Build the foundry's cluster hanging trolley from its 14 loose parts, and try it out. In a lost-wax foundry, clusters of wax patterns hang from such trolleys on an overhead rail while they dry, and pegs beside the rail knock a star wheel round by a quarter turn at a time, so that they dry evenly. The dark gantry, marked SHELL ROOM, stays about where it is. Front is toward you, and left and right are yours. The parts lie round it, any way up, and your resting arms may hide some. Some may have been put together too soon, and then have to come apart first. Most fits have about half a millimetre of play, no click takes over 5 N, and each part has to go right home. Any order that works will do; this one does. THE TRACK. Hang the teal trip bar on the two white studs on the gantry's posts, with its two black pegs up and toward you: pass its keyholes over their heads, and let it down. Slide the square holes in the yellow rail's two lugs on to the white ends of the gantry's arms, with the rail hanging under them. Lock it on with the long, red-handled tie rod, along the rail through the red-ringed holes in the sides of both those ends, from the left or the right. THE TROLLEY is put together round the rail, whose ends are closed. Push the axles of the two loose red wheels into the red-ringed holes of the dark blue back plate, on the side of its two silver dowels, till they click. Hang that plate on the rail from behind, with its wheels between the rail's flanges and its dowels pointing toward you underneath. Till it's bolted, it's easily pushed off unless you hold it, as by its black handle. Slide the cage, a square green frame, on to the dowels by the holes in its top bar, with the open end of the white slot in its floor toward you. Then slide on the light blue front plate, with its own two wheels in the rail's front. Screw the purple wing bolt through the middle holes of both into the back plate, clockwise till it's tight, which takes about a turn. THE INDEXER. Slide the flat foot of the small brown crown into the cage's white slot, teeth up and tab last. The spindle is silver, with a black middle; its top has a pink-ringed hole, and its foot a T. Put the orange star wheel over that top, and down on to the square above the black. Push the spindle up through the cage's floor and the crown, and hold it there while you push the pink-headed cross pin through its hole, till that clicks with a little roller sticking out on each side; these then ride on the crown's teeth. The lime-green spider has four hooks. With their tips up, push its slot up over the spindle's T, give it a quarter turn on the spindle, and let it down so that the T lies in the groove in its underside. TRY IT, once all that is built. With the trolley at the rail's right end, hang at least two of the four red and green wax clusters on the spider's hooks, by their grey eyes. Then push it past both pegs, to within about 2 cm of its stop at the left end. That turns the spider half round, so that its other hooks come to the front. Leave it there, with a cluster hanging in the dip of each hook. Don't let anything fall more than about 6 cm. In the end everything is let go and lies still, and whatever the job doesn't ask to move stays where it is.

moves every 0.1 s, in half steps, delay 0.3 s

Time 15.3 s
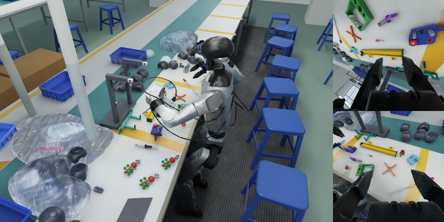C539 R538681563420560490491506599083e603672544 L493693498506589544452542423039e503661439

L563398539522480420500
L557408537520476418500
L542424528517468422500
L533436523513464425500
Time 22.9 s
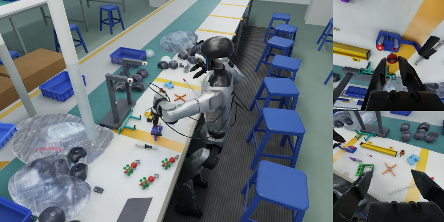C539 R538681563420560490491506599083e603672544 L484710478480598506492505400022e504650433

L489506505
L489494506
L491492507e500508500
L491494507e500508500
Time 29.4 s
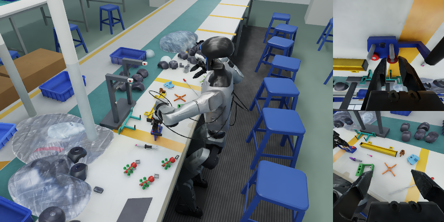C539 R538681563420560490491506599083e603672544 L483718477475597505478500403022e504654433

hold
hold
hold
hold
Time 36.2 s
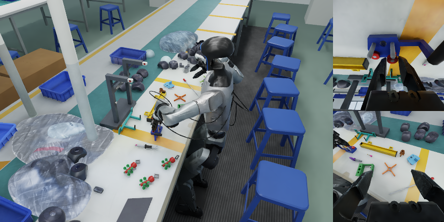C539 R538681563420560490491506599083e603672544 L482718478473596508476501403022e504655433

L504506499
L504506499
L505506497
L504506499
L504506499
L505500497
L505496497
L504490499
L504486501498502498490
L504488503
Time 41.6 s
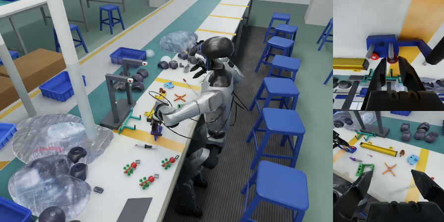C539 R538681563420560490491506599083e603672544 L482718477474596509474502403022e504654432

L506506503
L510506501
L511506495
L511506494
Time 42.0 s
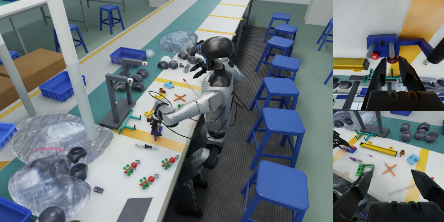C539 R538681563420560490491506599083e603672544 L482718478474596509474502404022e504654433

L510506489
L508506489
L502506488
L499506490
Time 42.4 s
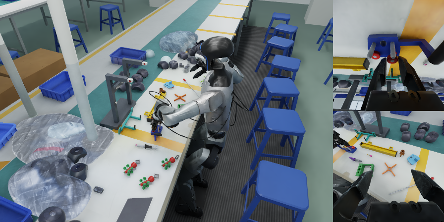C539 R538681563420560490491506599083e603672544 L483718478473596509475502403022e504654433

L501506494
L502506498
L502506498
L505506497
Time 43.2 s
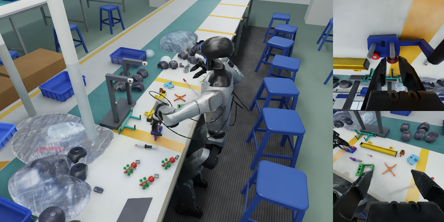C539 R538681563420560490491506599083e603672544 L482718478474596509474502403022e504654432

L503506494
L505506495
L503500496
L503494496498500500490
L503490496
L502486498
L502486502
L499490504
L499492504
L497492504
L499492504
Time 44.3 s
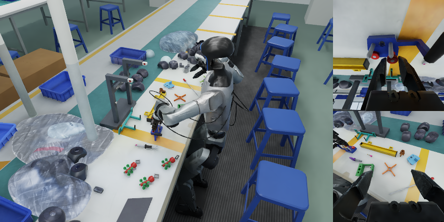C539 R538681563420560490491506599083e603672544 L483717477474596508474501403022e504654432

L499492504
L499494504
L498496502
hold
hold
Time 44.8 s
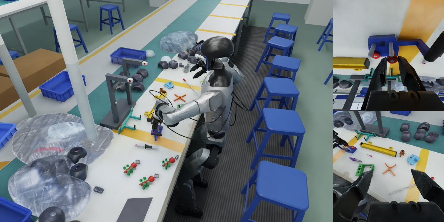C539 R538681563420560490491506599083e603672544 L483716477474596508474501404022e504653432

hold
L500502500500502498490
hold
hold
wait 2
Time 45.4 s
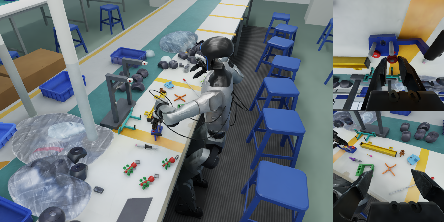C539 R538681563420560490491506599083e603672544 L483716478474596508473501404023e504653432

hold
L502502502
L501502504
hold
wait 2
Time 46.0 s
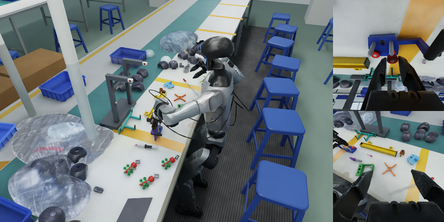C539 R538681563420560490491506599083e603672544 L483716478474596509473502404023e504653432

hold
L500504498
L500508498500502502490
L500510498
L500512498
L500512498
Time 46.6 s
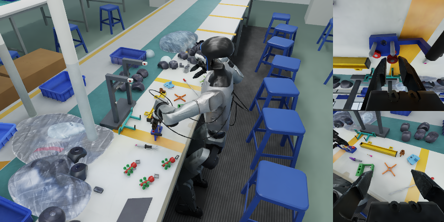C539 R538681563420560490491506599083e603672544 L483716478475596509473502404023e504654433

L500512498
L501510496
L501506496
L501506496
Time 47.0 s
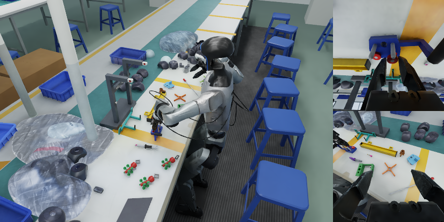C539 R538681563420560490491506599083e603672544 L483718478475596509473502404023e504654433

L501506496
L501506496
L503506496
L503506496
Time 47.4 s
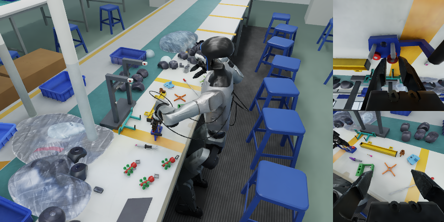C539 R538681563420560490491506599083e603672544 L483718478474596509473502404023e504654433

L503506496
L503506496
L503506496
L503506496
L503506494
L501506492
L499506494
L498506498
L502506500
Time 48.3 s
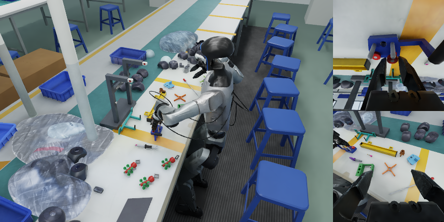C539 R538681563420560490491506599083e603672544 L483718478474596510472502404023e504654433

L504506503
L508506503
L510506503
L512506500
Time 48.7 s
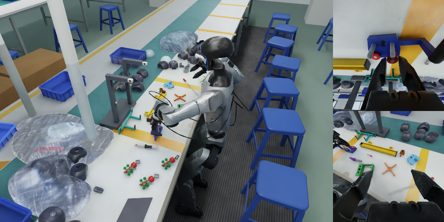C539 R538681563420560490491506599083e603672544 L482718478474596509472501404023e504654433

L510506497
L511506495
L509506491
L505506493
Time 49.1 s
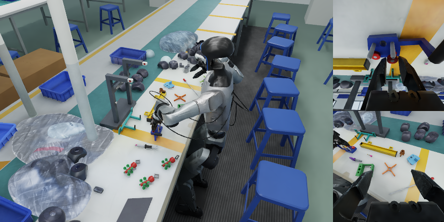C539 R538681563420560490491506599083e603672544 L482718478473596509473501404023e504654433

L501506492
L503506496
L506506499
L506506499
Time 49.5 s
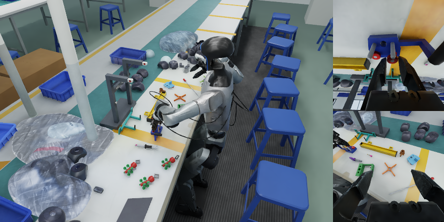C539 R538681563420560490491506599083e603672544 L482718478473596510473503404023e504654432

L506506499
L507506497
L507506497
L507506497
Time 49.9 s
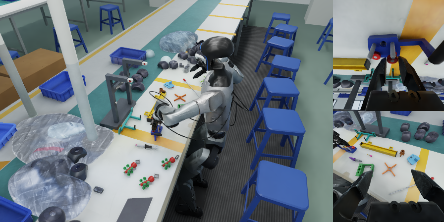C539 R538681563420560490491506599083e603672544 L482718478473596510472502404023e504654433

L505506497
L505506497
L505506497
L505500497
L505494497
L505490497
L503486496
L500486500
L500490500
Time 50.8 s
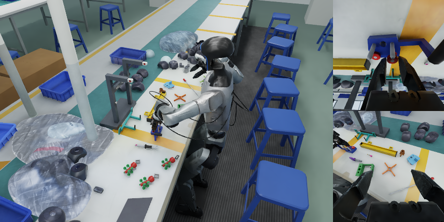C539 R538681563420560490491506599083e603672544 L483718478473596509472502404023e504654433

L500492502
L500492502
L499494504
L497494504
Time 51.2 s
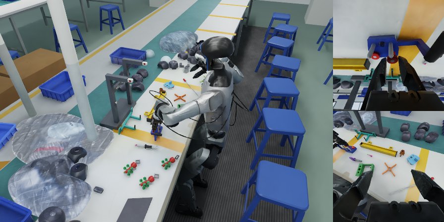C539 R538681563420560490491506599083e603672544 L483717477474596509472501404023e504653432

L497494504
L500496502
hold
hold
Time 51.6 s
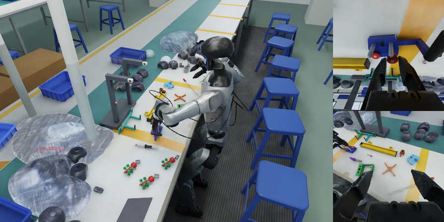C539 R538681563420560490491506599083e603672544 L483716477474596509472502404023e504653432

hold
L498502500498502500490
L496502499
L496502497
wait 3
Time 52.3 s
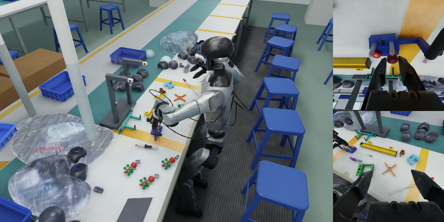C539 R538681563420560490491506599083e603672544 L483716478474596509471501404023e504653432

hold
L500502500
L498502500
hold
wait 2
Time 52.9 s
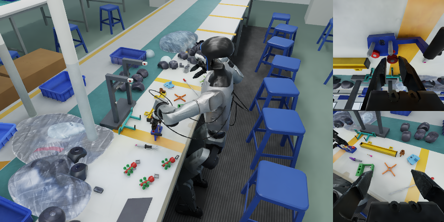C539 R538681563420560490491506599083e603672544 L483716477474596508471501404023e504653432

hold
hold
L502504500
L502508500502502498490
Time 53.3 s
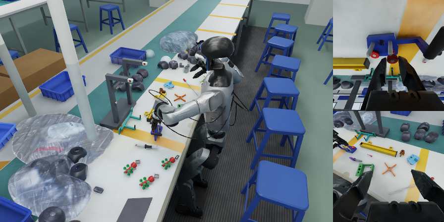C539 R538681563420560490491506599083e603672544 L482716477474596508471501404023e504653433

L502508500
L500512498
L500514498
L500512498
L500508498
L502506498
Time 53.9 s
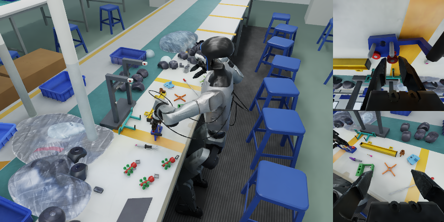C539 R538681563420560490491506599083e603672544 L483717478475596510470502405023e504653433

L502506498
L502506498
L503506496
L502506498
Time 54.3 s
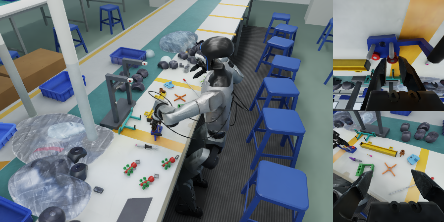C539 R538681563420560490491506599083e603672544 L482718478475596510470502405023e504654433

L502506498
L503506496
L501506496
L499506492
L499506496
L498506498
L500506500
L502506502
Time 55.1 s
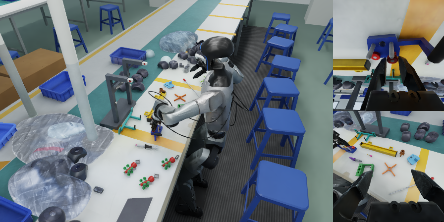C539 R538681563420560490491506599083e603672544 L482718478475596510470502405023e504654433

L506506503
L508506501
L510506499
L511506494
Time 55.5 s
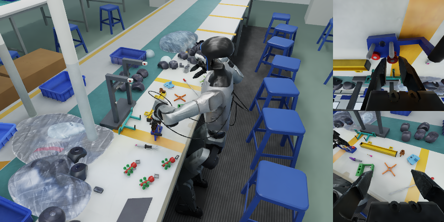C539 R538681563420560490491506599083e603672544 L482718478475596510469502405023e504654433

L509506491
L508506489
L503506490
L499506492
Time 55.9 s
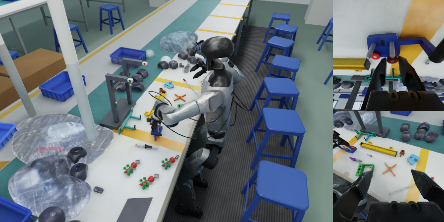C539 R538681563420560490491506599083e603672544 L482718478474596510471502404023e504654433

L501506494
L504504499
L506506499
L504506499
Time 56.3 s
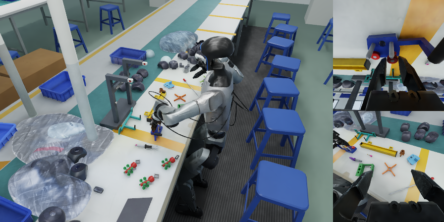C539 R538681563420560490491506599083e603672544 L482718478475596511470503405023e504654432

L504506499
L505506497
L505506497
L505506497
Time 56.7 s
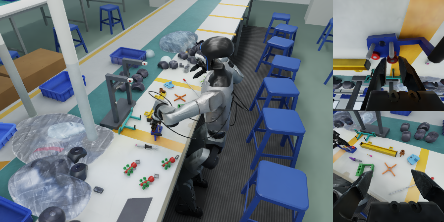C539 R538681563420560490491506599083e603672544 L482718478474596510470502405023e504654433

L505506497
L505506497
L505500497
L507494497
L507490497498502498490
L504486499
L504488501
L502492500
L502494500
L500494502
L500494502
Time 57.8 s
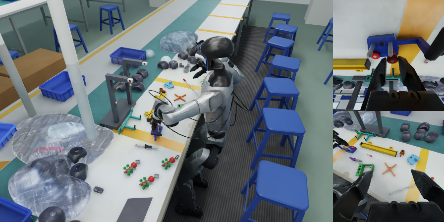C539 R538681563420560490491506599083e603672544 L483717477475596510469501405023e504653432

L502494502
L502496502
hold
hold
hold
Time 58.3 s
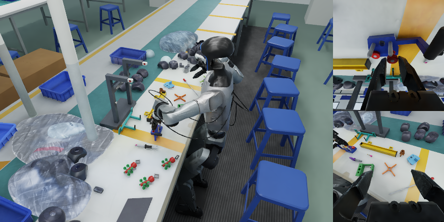C539 R538681563420560490491506599083e603672544 L483716477475596510469502405023e504653432

L500500500500500502490
L502502498499502504490
hold
L501504496
L499504496
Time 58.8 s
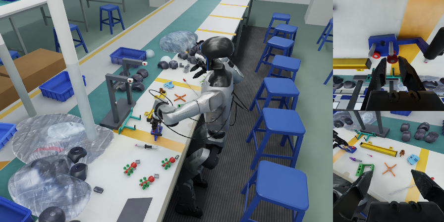C539 R538681563420560490491506599083e603672544 L483716478475596510469502405023e504653432

L499504496
L500504498
L501504496
L500504498
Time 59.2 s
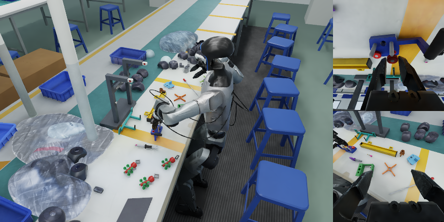C539 R538681563420560490491506599083e603672544 L483716478474596511468502405023e504653432

hold
hold
hold
L500502498
L498502498
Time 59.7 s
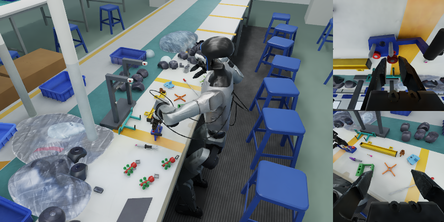C539 R538681563420560490491506599083e603672544 L483716477474596510468501405023e504653432

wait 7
L500502502
L500506502
L499508504502502500490
L500510502
L500510502
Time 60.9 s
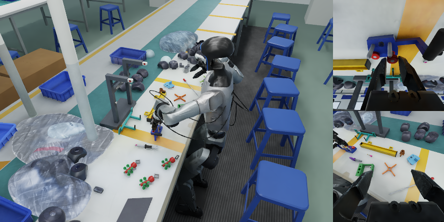C539 R538681563420560490491506599083e603672544 L483716477474596509468501405023e504653432

L500508502
L500506502
L502506502
L504506503
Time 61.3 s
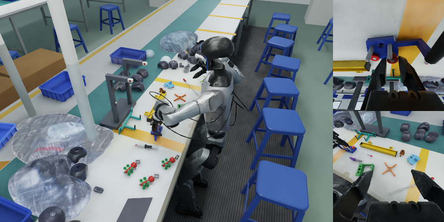C539 R538681563420560490491506599083e603672544 L483718477474596510467501405023e504654432

L504506503
L504506503
L504506503
L504506503
L504506503
L502506500
L500506498
L500506500
L498506502
L501506504
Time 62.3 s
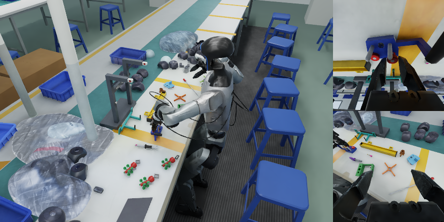C539 R538681563420560490491506599083e603672544 L483718477474596511467501406023e504654432

L503506507
L505506507
L509506507
L512506500
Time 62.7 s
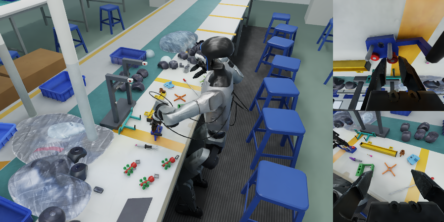C539 R538681563420560490491506599083e603672544 L482718477474596510466501406023e504654432

L511506495
L509506493
L509506491
L505506493
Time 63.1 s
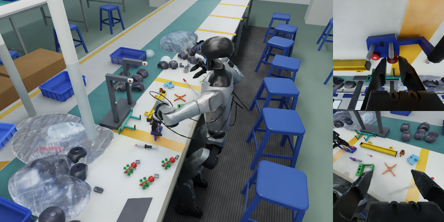C539 R538681563420560490491506599083e603672544 L482718478473596510468501405023e504654432

L503506494
L503506496
L506504501
L506504501
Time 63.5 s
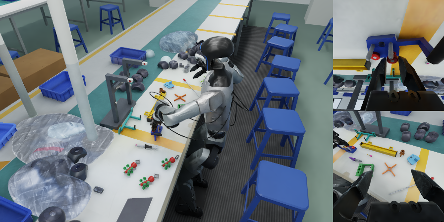C539 R538681563420560490491506599083e603672544 L482718478473595512468503405023e504654432

L506506501
L506506501
L506504499
L506506499
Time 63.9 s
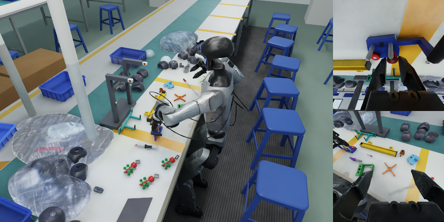C539 R538681563420560490491506599083e603672544 L482718478473596511467502406023e504654432

L506506499
L504504499
L506506499
L504500499
L504494499
L504490499
L502484500
L502488502
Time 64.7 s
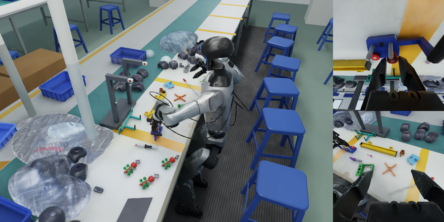C539 R538681563420560490491506599083e603672544 L482718478473596511467502406023e504654432

L501490504
L501494506
L501494506
L499494506
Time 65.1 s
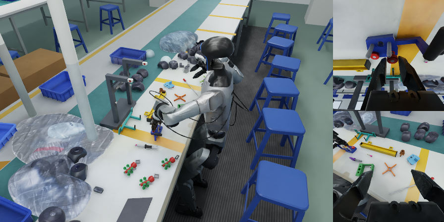C539 R538681563420560490491506599083e603672544 L483717477474596510467501406023e504653432

L499494506
L499494504
L500498502
L500498502
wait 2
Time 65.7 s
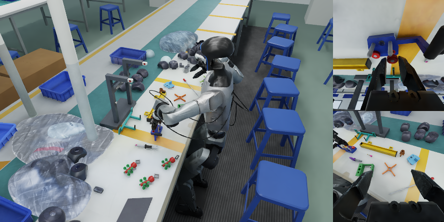C539 R538681563420560490491506599083e603672544 L483716478474596511467502406023e504653432

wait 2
L498502498498502500490
L499502496
L499502496
L499502496
L497502495
L499502496
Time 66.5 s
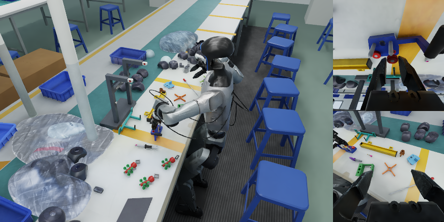C539 R538681563420560490491506599083e603672544 L483716478474596511466501406023e504653432

L499502496
L499502496
L499502496
hold
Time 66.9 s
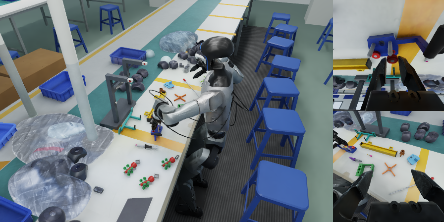C539 R538681563420560490491506599083e603672544 L483716477474596510466501406023e504653432

hold
hold
L498500502502502500490
hold
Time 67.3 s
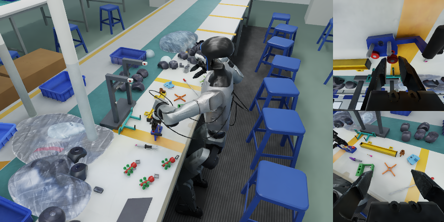C539 R538681563420560490491506599083e603672544 L483716477474596510467501406023e504653432

hold
hold
hold
hold
L500504500
